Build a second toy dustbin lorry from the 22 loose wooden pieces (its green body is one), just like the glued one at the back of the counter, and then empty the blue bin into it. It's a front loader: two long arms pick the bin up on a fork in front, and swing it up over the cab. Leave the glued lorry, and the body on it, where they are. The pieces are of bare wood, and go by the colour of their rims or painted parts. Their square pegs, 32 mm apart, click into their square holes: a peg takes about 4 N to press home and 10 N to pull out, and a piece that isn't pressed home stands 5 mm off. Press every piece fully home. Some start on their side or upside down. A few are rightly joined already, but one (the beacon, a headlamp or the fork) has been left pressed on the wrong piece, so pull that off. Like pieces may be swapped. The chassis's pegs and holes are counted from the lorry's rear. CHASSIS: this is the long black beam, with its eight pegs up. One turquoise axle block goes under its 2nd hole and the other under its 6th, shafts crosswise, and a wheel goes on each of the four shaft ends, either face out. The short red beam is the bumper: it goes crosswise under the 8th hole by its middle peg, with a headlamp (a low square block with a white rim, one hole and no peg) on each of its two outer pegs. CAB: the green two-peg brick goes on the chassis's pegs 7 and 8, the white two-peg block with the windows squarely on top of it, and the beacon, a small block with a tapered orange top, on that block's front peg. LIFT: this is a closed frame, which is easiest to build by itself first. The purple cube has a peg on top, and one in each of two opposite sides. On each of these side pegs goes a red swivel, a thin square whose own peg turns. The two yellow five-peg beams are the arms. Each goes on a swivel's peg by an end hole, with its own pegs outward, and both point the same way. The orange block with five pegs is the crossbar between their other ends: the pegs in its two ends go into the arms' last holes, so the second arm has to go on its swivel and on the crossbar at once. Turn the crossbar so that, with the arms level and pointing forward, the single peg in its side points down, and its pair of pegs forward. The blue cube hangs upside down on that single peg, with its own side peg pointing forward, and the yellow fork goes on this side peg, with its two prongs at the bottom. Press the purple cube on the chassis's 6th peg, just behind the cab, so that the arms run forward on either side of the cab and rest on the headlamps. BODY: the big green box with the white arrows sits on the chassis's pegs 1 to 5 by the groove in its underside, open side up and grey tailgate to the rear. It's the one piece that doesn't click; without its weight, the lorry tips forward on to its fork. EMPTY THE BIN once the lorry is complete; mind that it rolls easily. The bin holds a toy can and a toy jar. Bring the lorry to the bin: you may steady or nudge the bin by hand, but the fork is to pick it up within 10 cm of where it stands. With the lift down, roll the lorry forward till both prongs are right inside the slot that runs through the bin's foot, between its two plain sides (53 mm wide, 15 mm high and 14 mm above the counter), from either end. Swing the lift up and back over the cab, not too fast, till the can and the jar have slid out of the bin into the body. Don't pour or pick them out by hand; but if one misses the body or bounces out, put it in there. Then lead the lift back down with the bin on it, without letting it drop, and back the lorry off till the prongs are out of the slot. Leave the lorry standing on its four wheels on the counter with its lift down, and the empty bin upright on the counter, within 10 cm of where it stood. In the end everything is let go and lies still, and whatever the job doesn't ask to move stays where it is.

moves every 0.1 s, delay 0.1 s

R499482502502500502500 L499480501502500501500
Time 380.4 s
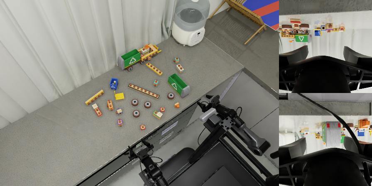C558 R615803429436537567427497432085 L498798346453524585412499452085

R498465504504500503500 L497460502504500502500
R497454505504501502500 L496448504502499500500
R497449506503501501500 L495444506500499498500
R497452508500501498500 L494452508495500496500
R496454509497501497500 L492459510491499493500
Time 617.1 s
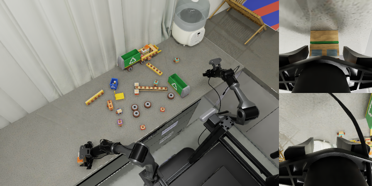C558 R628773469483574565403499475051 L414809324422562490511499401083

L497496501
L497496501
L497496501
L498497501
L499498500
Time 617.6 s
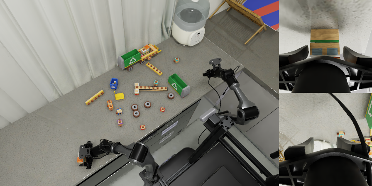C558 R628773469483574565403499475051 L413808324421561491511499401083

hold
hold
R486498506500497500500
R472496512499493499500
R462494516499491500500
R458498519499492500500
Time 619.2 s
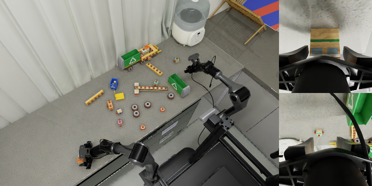C558 R593780483471578556411499455051 L413808324421561491511499401083

R470499512502496501500
R469499512502496501500
R466499513502495501500
R461499516502495501500
R470497511502496501500
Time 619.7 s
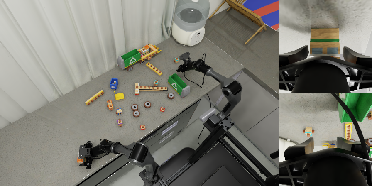C558 R579785489468579553414500448051 L413808324421561491511499401083

R470496511502496501500
R467496513503495502500
R462497515503494502500
R471494509502495502500
R470493509502495502500
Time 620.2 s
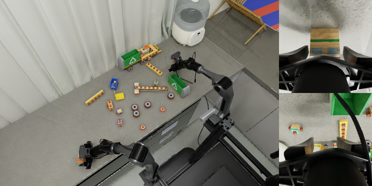C558 R566791495466580550418500443051 L413808324421561491511499401083

R466492510502495502500
R461494512502494502500
R472492506502496502500
R472492505501495502500
R470490507501495502500
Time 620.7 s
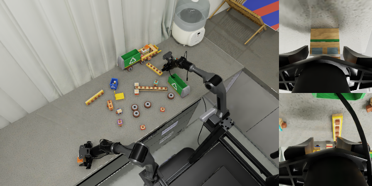C558 R552797501462580547422500437051 L413808324421561491511499401083

R468489509502494502500
R473488505502495502500
R478486502502495502500
R482484501502495503500
R484481501502496503500
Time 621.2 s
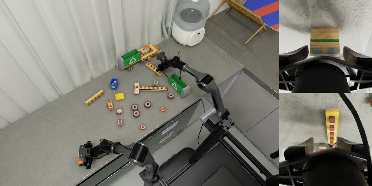C558 R543804505460581543426500432051 L413808324421561491511499401083

R486479500502496503500
R489477498502497504500
R490475497502497504500
R490473498503498504500
R490472498503498504500
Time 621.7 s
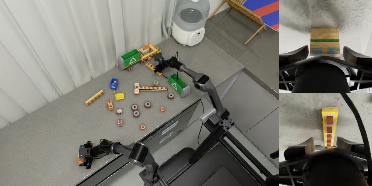C558 R539808506459581541429500430051 L413808324421561491511499401083

R490472497503497504500
R491471497503498504500
R493469496503498504500
R495467495502499504500
R496466495502499504500
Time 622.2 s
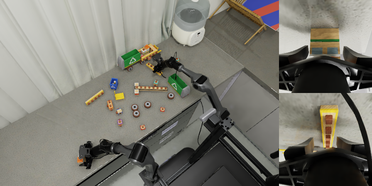C558 R537810507459582540430500428051 L413808324421561491511499401083

R497466495503499504500
R497467495503499504500
R497469495503500504500
R498476496502500503500
R499486498
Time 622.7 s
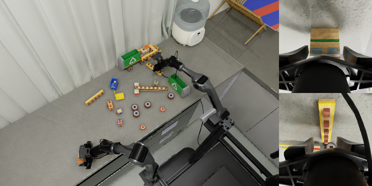C558 R536802506456579542431500428051 L413808324421561491511499401083

R500495500
hold
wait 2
R497511504
R494520507
R494521507
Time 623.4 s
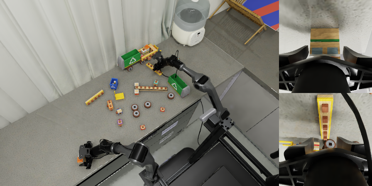C558 R535803506456579542431499428051 L413808324421561491511499401083

R494525507
R494523507
R494520507
R494518507
R495515506
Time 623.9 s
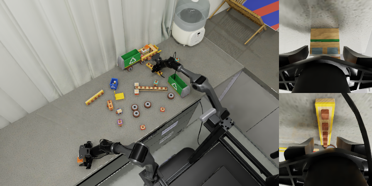C558 R534811508456580541431499428051 L413808324421561491511499401083

R495513505
R496512504
R496511504
R496512505
R496511505
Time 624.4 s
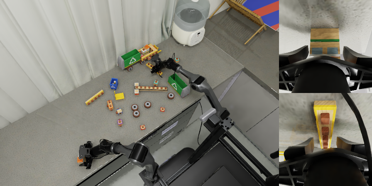C558 R533814509456580541431499428051 L413808324421561491511499401083

R497509504
R498506502
R498504502
R498503502
R499504502
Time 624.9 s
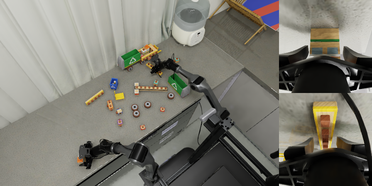C558 R532815509456580541431499428051 L413808324421561491511499401083

R499504502
R499503501
R500503501
R500503500
hold
hold
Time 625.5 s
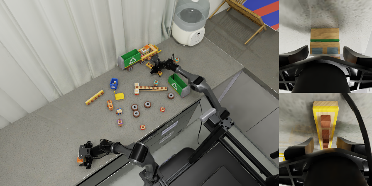C558 R532816510456579542431499428051 L413808324421561491511499401083

hold
hold
R501501500500500500460
R501501500500500500460
R500501500500500500463
R500500500500500500470
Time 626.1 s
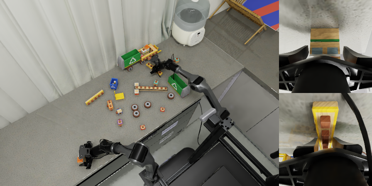C558 R532816510455579542431499428031 L413808324421561491511499401083

R501500500500500500470
R501500500500500500470
hold
hold
hold
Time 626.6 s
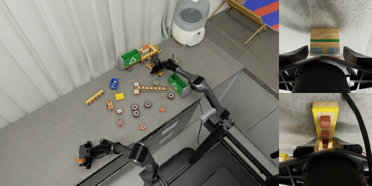C558 R532816510455579542431499428031 L413808324421561491511499401083

hold
R501487500 L506490501
R501474500 L512481502
R496466486500497500490 L517474503
R490461473500495501490 L519472502
R486465463500492501490 L518476501498501498500
R484469457499491501490 L516479502498503498500
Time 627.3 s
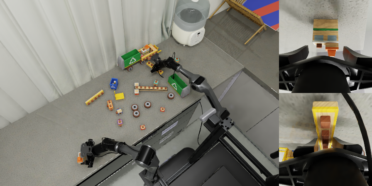C558 R531807505455580540433499426031 L419797325421560491512501401083

R485474455498490500490 L515481504499504498500
R490482468498493500490 L510489505499504498500
R492484469498493500490 L511490506499505497500
R494485466498493500490 L513489507499507497500
R492484459498491499490 L516487508498509497500
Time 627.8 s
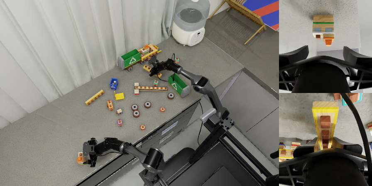C558 R527800490451581533441498420031 L425790324422562492511500401083

R492486467498493500490 L511491509499509498500
R491487465498492500490 L512491509499509498500
R491489460498491499490 L514490510499510498500
R492490456497491499490 L517488510499511498500
R493492465498493499490 L512492510500510498500
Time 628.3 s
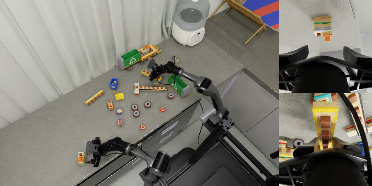C558 R524795476449582527450497414031 L433784323424565496504499400083

R493493464497492499490 L512492511500511498500
R493494460497491499490 L514490511500512498500
R494494456497490498490 L517487511500512498500
R495495464497492499490 L511490511500510499500
R495496463497491499490 L511490511500511499500
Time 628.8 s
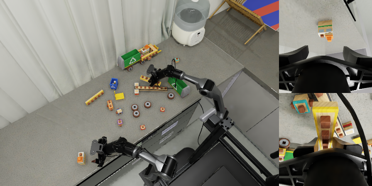C558 R521792461447582520459496409031 L442779324428569504493499400083

R494498459497490499490 L514488511500512499500
R494498455497489498490 L518485511500514498500
R494498464497492499490 L511489511501511499500
R495499463497491498490 L508491511501512499500
R495500458496490498490 L507492511501512499500
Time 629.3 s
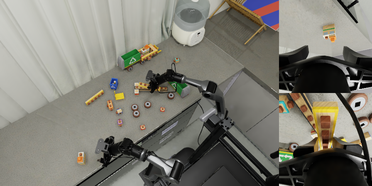C558 R519790446445583512470494405031 L452774324433573512481499402083

R495501454496489498490 L508490511500514499500
R496502463497491498490 L503492512501511500500
R496502462497491498490 L495495512501507501500
R496503458496490498490 L489498511502504502500
R497504453496488497490 L487500511502503502500
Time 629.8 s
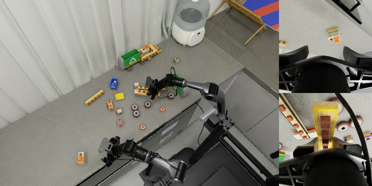C558 R518789431445583504482493402031 L458771324438576518471498404083

R498504462496490497490 L486500511503503503500
R498504461496490497490 L486500511503502503500
R498505457496490497490 L486500511503502503500
R498506453496488497490 L486499510503502503500
R499506462496490497490 L488499508502501503500
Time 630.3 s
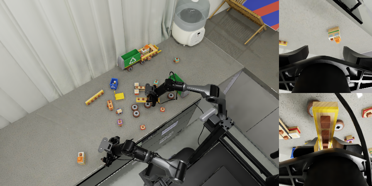C558 R516789414446584493497490401031 L456771326438576520469500405083

R499507460496490497490 L492498505501501503500
R499507457496489497490 L496498503
R500508453496488496490 L499498502
R500508462496490496490
R502511460496490496490
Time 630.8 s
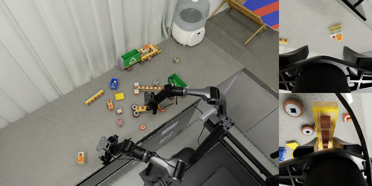C558 R516790399449585485510488401031 L454771327437574521468500405083

R502513459495489495490
R502515459495489495490
R502516462495490495490
R502516472496493495490
R505520482496495493490
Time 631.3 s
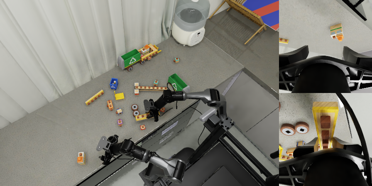C558 R516791388451584477521486403031 L454771327437574521468500405083

R508524490496496491490
R510526493496497491490
R510525494496498491490
R508523495496498491490
R507520496496498492490
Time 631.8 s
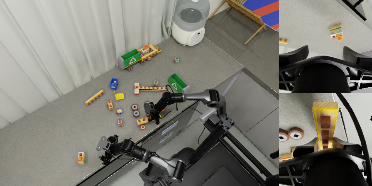C558 R518795386456586475522484404031 L454771327437574521468500405083

R508521495495498492490
R508521495495498492490
R508520495496498492490
R507517495496499493490
R506515494496499494490
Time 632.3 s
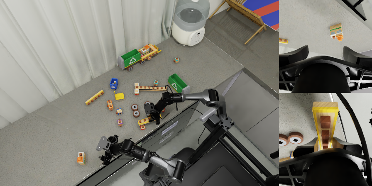C558 R520798387459587474523482404031 L454771327437574521468500405083

R505514494496499494490
R504513495497499495490
R504512495497499495490
R504512495497499495490
R504510495497499495490
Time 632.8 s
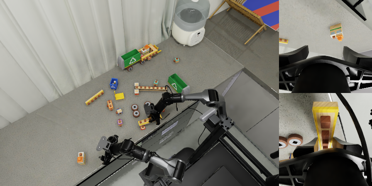C558 R520799386461588472522480405031 L454771327437574521468500405083

R503507497498499497490
R501503499
hold
hold
hold
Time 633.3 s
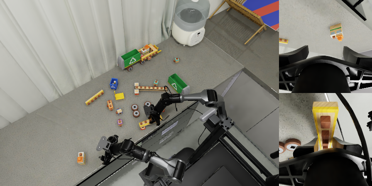C558 R521801385463588471523478405031 L454771327437574521468500405083

hold
R500503500
R500506501500501500490
R499509501
R499509501
R498509501
R498509501
R498508501
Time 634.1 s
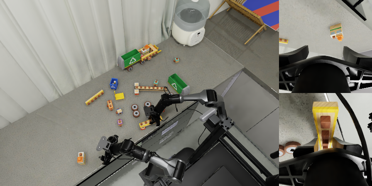C558 R521805385464589471522477405031 L454771327437574521468500405083

R498505501
R498503501
R498501501
hold
hold
hold
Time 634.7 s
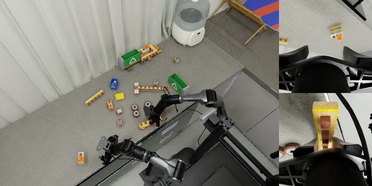C558 R521805386464588471522478405031 L454771327437574521468500405083

hold
R502501499
R504501498
R506500497
R507498496
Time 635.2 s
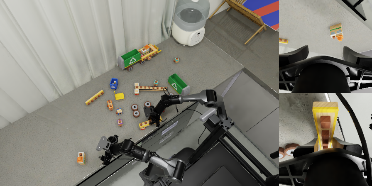C558 R521806386463588471521478405031 L454771327437574521468500405083

R509498495
R509498493
R508498494
R506498495
R506500495503500503490
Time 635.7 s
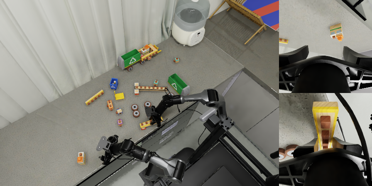C558 R523806385462588471521478405031 L454771327437574521468500405083

R506502495505500507490
R506504495507500510490
R505504495508499511490
R504505496508499511490
R504505496508499512490
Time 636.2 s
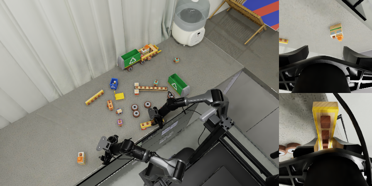C558 R525808384449583479522489403031 L454771327437574521468500405083

R504506496508499512490
R503506496508499512490
R502505499506495508490
R500504501504491504490
R499504498503497501490
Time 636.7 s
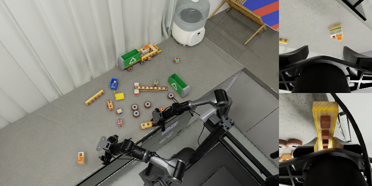C558 R526810383441578481527498404031 L454771327437574521468500405083

R497502496502507501490
R496501495501512501490
R494500498501504502490
R494500502502495502490
R494502503502493502490
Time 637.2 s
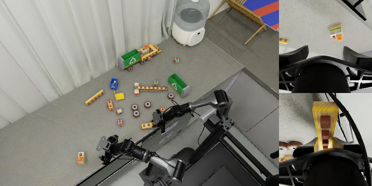C558 R526810383440579485521498402031 L454771327437574521468500405083

R494503502502495502490
R495503500502498502490
R495503500
R496503500
R496502500
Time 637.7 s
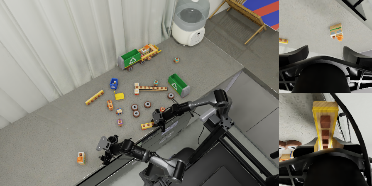C558 R526811383440578484523498403031 L454771327437574521468500405083

R496502500
R496502500
R497502499
R498502499
hold
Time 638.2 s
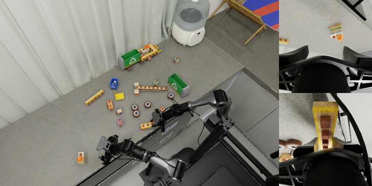C558 R525811384439578485524500403031 L454771327437574521468500405083

hold
hold
hold
R506510501500497495490
R512520501500494491490
R517525501500492489490
